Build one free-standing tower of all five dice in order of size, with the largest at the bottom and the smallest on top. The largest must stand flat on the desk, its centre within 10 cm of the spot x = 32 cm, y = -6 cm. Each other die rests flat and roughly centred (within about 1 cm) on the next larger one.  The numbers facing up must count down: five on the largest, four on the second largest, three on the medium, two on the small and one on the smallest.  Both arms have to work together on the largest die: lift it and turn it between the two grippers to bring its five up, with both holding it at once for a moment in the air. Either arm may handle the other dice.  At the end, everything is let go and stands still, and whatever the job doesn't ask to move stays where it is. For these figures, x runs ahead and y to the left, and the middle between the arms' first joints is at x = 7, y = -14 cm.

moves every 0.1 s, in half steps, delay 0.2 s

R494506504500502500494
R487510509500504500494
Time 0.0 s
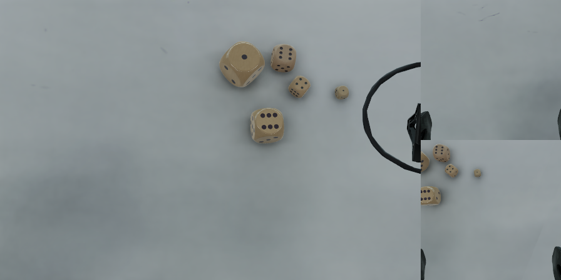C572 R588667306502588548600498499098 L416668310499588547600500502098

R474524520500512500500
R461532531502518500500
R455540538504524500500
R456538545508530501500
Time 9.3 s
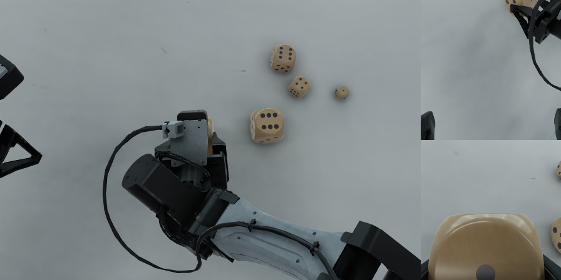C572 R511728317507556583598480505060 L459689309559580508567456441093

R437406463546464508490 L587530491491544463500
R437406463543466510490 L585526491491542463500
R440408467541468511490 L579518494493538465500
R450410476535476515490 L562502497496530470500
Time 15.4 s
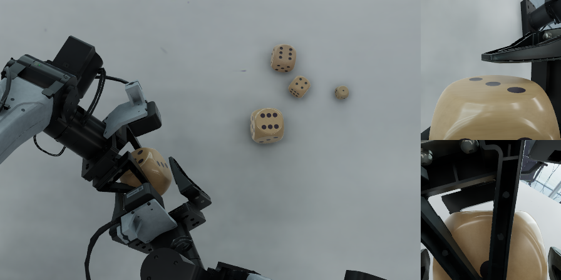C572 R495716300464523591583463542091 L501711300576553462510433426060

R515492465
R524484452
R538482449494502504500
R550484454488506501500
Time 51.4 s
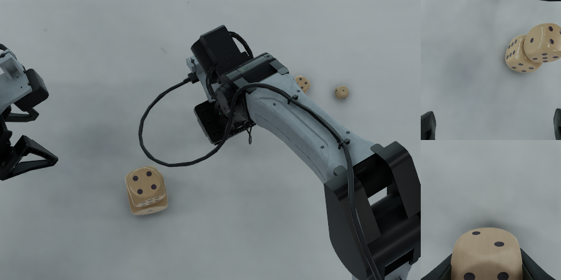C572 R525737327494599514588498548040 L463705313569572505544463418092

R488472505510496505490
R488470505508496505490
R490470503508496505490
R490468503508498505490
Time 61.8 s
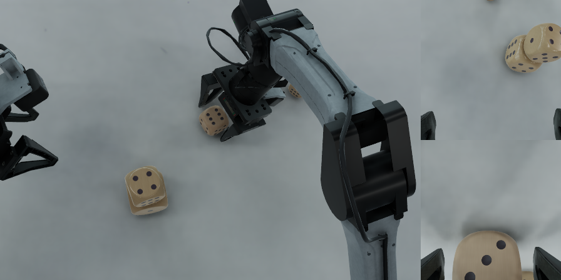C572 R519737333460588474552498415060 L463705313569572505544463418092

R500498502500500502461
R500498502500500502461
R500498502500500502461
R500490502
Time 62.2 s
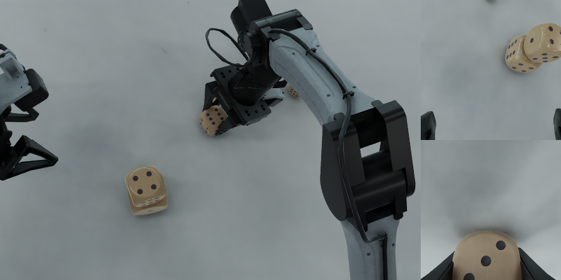C572 R519737333460588473552498415040 L463705313569572505544463418092

R500482500
R498464500502498500490
R498446498502496498490
R492432495512488495490
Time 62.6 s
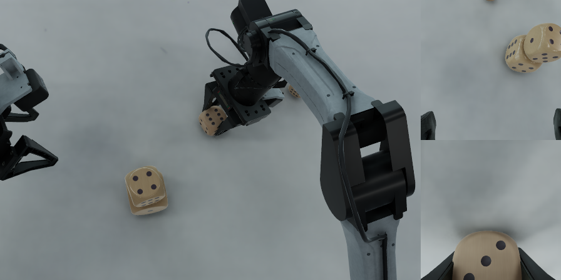C572 R519737333460588473552498415040 L463705313569572505544463418092

R491426487521480492490
R488422479529472486490
R486410477539466485490
R488406479545464484490
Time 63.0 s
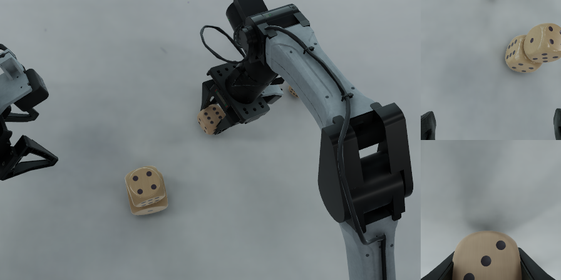C572 R517734332464589473556498417040 L463705313569572505544463418092

R492414479545462484490
R495426482548464482490
R497434484548464482490
R497436486550464482490
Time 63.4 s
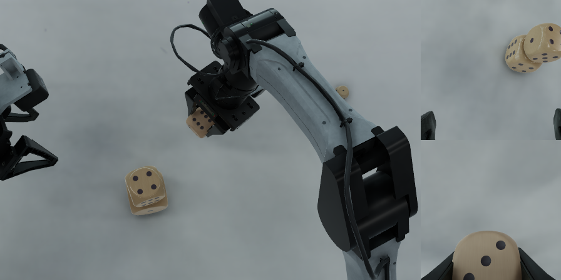C572 R512724326473595483570507429040 L463705313569572505544463418092

R493430493551464484490
R490430495555464484490
R488430495555466486490
R488432495557466487490
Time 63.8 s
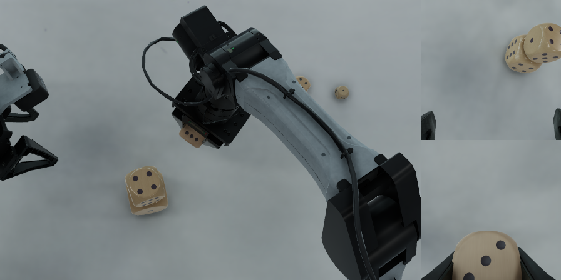C572 R510719320483599495583511445040 L463705313569572505544463418092

R488432499557468489490
R488434501559468489490
R486434503559470489490
R484434503561472491490
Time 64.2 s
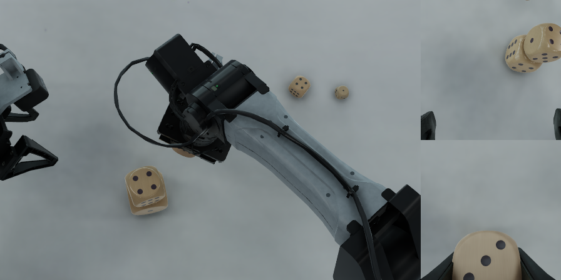C572 R507715314490599512592514464040 L463705313569572505544463418092

R482432505563472491490
R482432505565474493490
R479430506567474495490
R478430504566476497490
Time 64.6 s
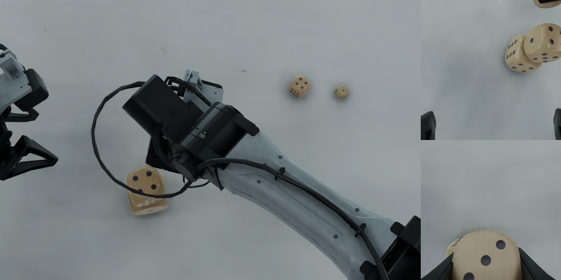C572 R504712308493595531598513484040 L463705313569572505544463418092

R475428506568478498490
R473428506568480500490
R472428504570482502490
R470428502570484504490
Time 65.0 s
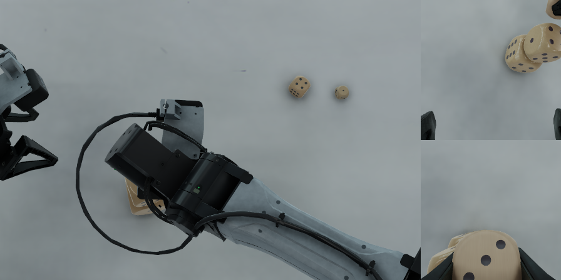C572 R501711303491586550600508503040 L463705313569572505544463418092

R468426501572486508490
R468428501569490512490
R472430504565494513490
R479428512553500516490
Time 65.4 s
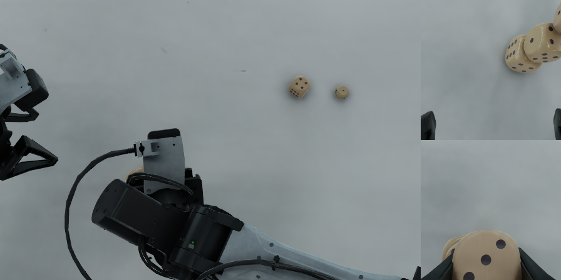C572 R497711298486572568598501519040 L463705313569572505544463418092

R485436517543504518490
R492442519535506519490
R497454516529506516490
R497460512523506514490
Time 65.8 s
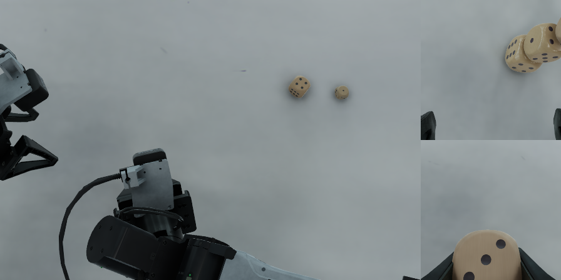C572 R494711297482559579597497524040 L463705313569572505544463418092

R497460512521506516490
R497466512517506515490
R501474512515506511490
R499470512515506511490
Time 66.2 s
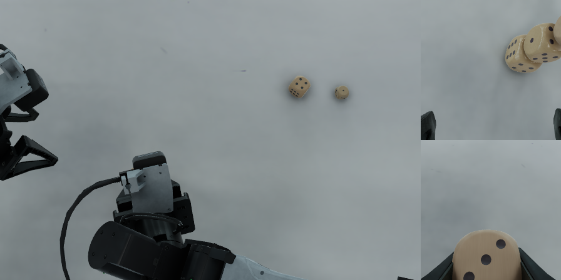C572 R493712297481555581597498525040 L463705313569572505544463418092

R499468512515506511490
R501470510513506509490
R503470510513506509490
R503470510513506509490
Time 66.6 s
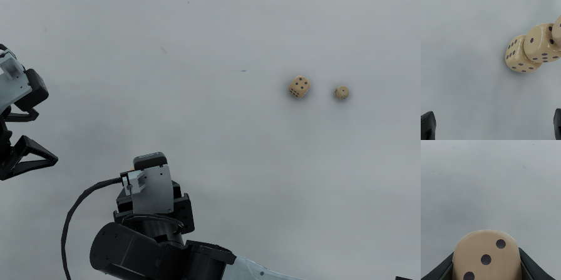C572 R493712297480554582597499524040 L463705313569572505544463418092

R503470510513506507490
R501470508511506507490
R500474506507504507490
R500480502504502506490
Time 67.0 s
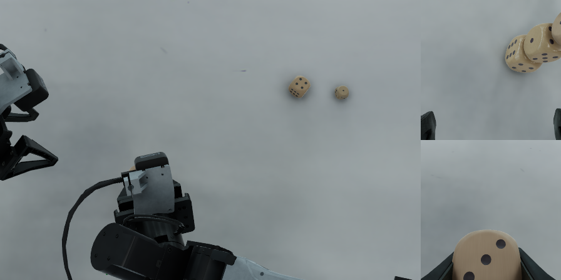C572 R493711298481551584597499523040 L463705313569572505544463418092

R500484502
R500488500
R500492500
hold
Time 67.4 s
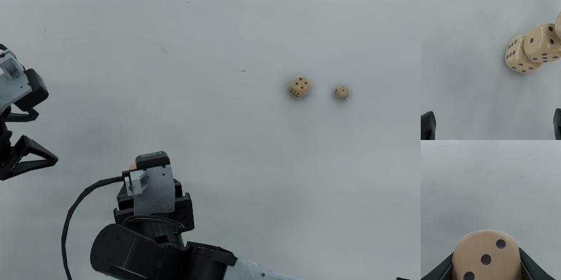C572 R493709299481549585598500522040 L463705313569572505544463418092

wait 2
R500506498
R500510498
R500516498
R500522496
R500526496
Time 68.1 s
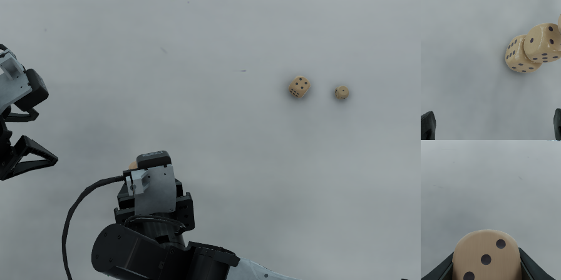C572 R493708299480548585598501522040 L463705313569572505544463418092

R498528498
R498528498
R498528498
R498530498
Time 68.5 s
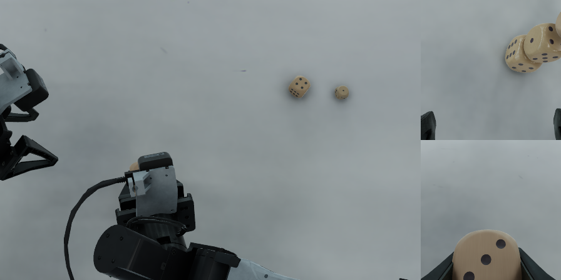C572 R493710299480548586598502522040 L463705313569572505544463418092

R498528498
R498528498
R500530496
R500530496498500494490
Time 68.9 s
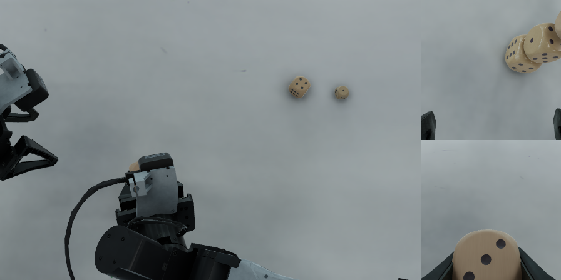C572 R493710299479547586598503522040 L463705313569572505544463418092

R500526496
R498516498
hold
R500502500500502500531
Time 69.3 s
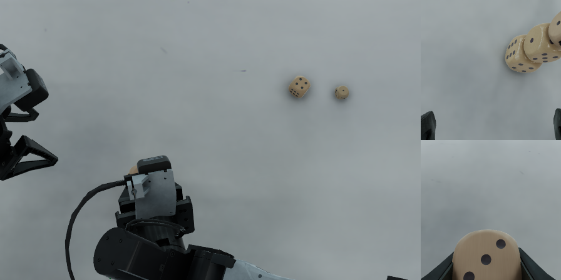C572 R493713298480548585597501522040 L463705313569572505544463418092

R500502500500500500531
R500500500500500500527
hold
hold
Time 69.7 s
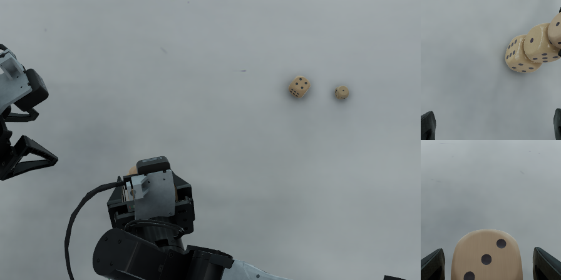C572 R493713298480548585598501522069 L463705313569572505544463418092

hold
R502494494
R505488486
R510474473
R515462461
R520438455498500500500
R522418456498500502500
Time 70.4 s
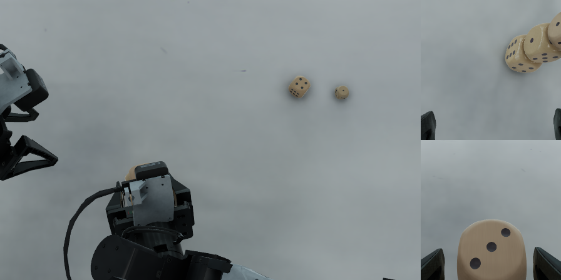C572 R493714296480549585597500523069 L463705313569572505544463418092

R530402472492492499500
R539396489488484495500
R553420512483476489491
R558446531479470484491
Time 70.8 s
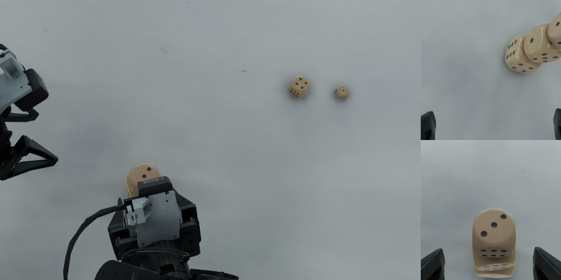C572 R495704289477550584597500526069 L463705313569572505544463418092

R559482539478466480494
R553502534480462480500
R548516528481460482500
R548526524481460484500
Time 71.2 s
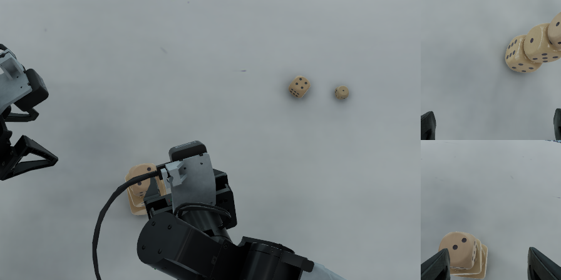C572 R505695296474557578595499532060 L463705313569572505544463418092

R544528526483460489500
R540526525485462493500
R536524525488462495500
R532520527490464499500
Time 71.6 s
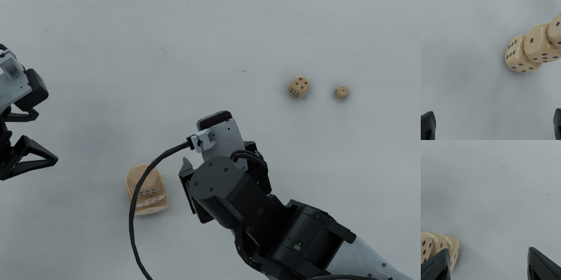C572 R517700304473567569591494542060 L463705313569572505544463418092

R530518529492464499500
R529518532494466502500
R529522532494466500500
R529530532494468500500
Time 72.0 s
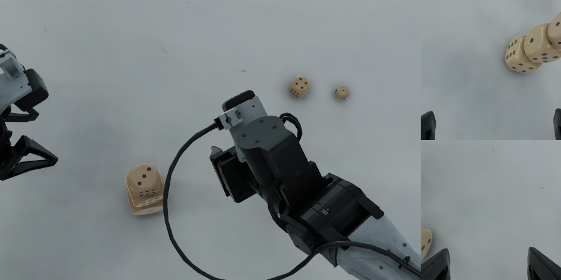C572 R527705311470573561587494550060 L463705313569572505544463418092

R529534532492468499500
R529532534494468500500
R531528537494468502500
R529520538496470502500
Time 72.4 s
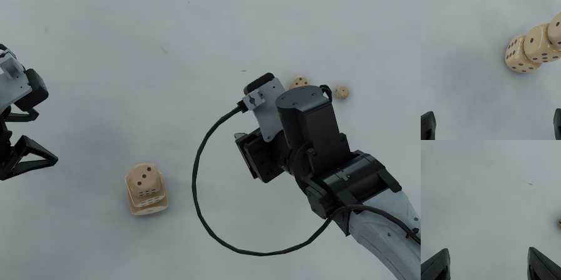C572 R536711318468577555583494556060 L463705313569572505544463418092

R528512544500470504500
R526504548502470504500
R530504549502470504500
R530506549500472504500
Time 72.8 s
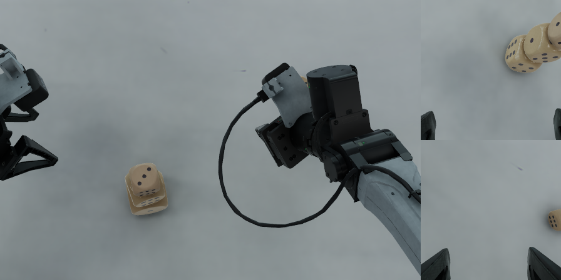C572 R546719324467582548578495562060 L463705313569572505544463418092

R532510545498472504500
R535512543498474504500
R535512539496474504500
R529508534496476506500
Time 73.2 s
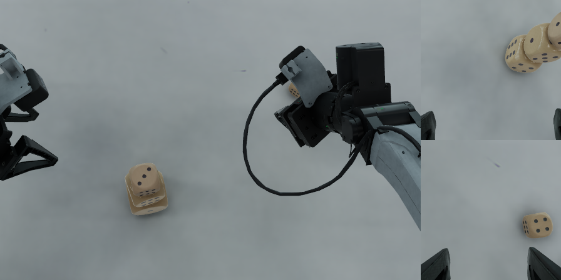C572 R555723333466583544574495567060 L463705313569572505544463418092

R518502526498478506500
R511498517497480508500
R507496513497482508500
R507494515497484508500
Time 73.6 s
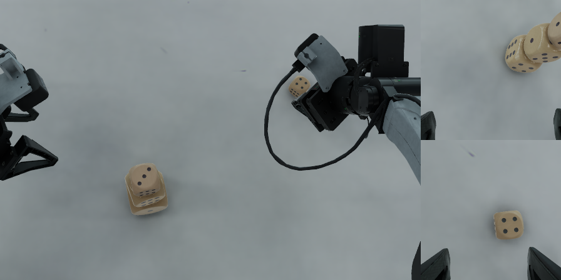C572 R562727339466585539570495571060 L463705313569572505544463418092

R505496512497486508500
R501494508497488508500
R498492504497488510500
R498492504497490510500
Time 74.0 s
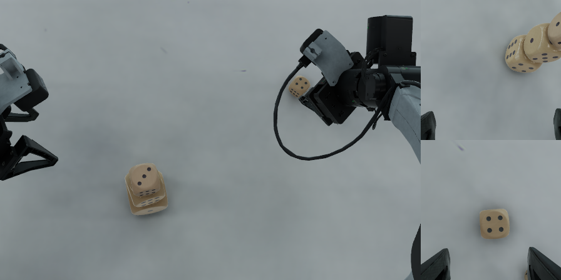C572 R565729342465586537567495574060 L463705313569572505544463418092

R500492506497490510500
R501492508497490510500
R498490506499490510500
R492490501499492510500
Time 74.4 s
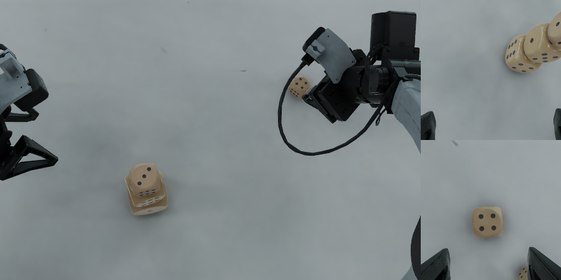C572 R567730344465587536566495575060 L463705313569572505544463418092

R488488497499492512500
R488488497499492512500
R486488497499492512500
R488488497499494512500
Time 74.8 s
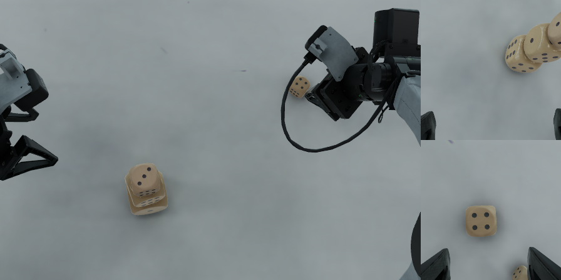C572 R568730344465587535565495576060 L463705313569572505544463418092

R490488497499494510500
R492492499500496506500
R494496500
hold
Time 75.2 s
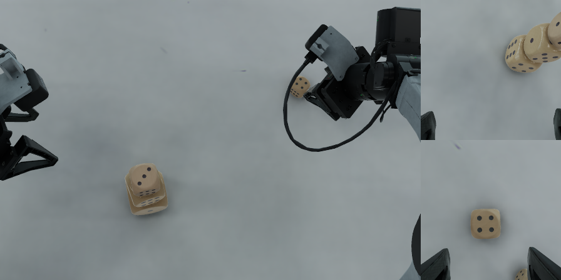C572 R567729344461585534564498577060 L463705313569572505544463418092

hold
hold
hold
hold
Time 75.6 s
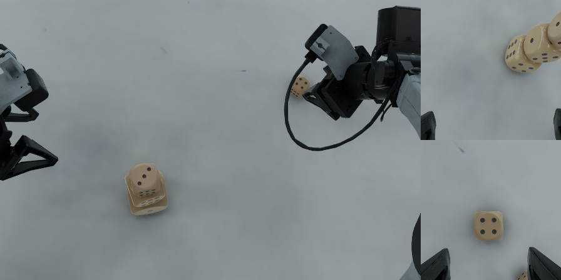C572 R567728344460585534563499578060 L463705313569572505544463418092

R496512504
R494526505
R489540511
R485548513
R483552511
R483552509
R487546507
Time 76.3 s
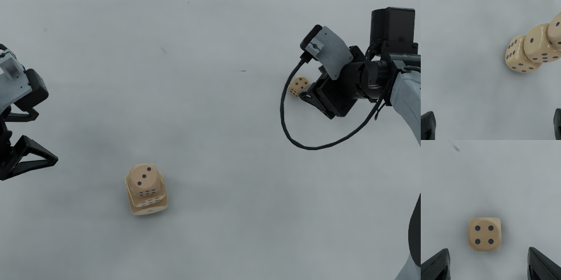C572 R565733346459585534562499578060 L463705313569572505544463418092

R491540507
R494530504498506498500
R498522500498506498500
R500516496498506498500
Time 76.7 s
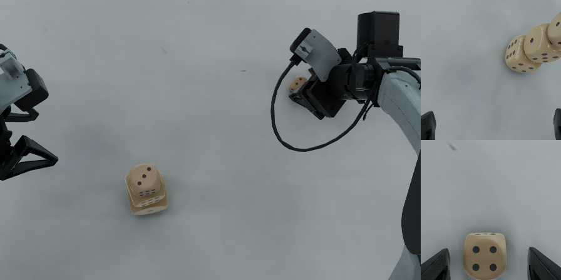C572 R563739348459585533561499579060 L463705313569572505544463418092

R502514496498506498500
R502514494496504498500
R503514492496504498500
R503514492496504498500
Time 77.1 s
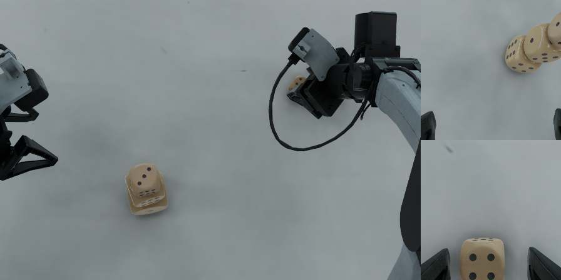C572 R562739349458584534562499579060 L463705313569572505544463418092

R503512492
R502510494
R500504498
R500502500500502498460
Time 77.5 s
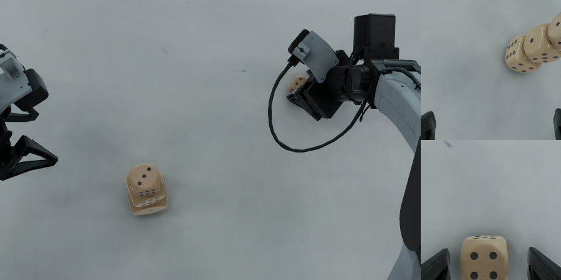C572 R563741348459585533563499578060 L463705313569572505544463418092

R500502500500500500460
R500502500500500500460
R500500500500500500471
R500500500500500500471
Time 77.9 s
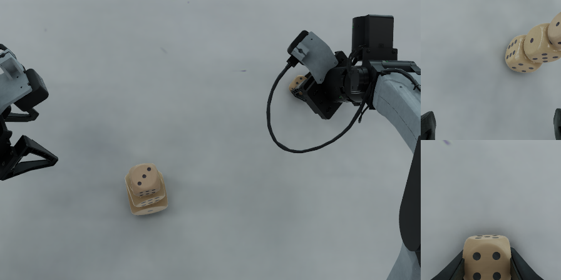C572 R562741348460585534563499577030 L463705313569572505544463418092

R500500500500500500471
R500492500
R500482500
R498464498
R496446496498502502490
R485426487491508509490
R473406482487514515490
R458390477484520523490
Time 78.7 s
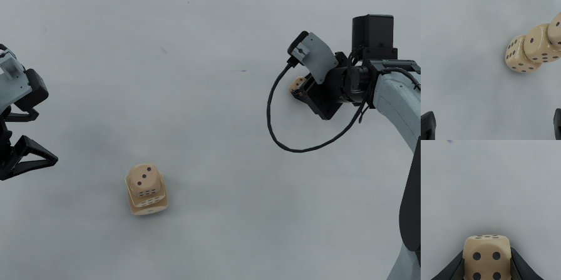C572 R562741346460586531564502577030 L463705313569572505544463418092

R446382474480526528490
R439386465473528532490
R437392461469530534490
R437398457465532533490
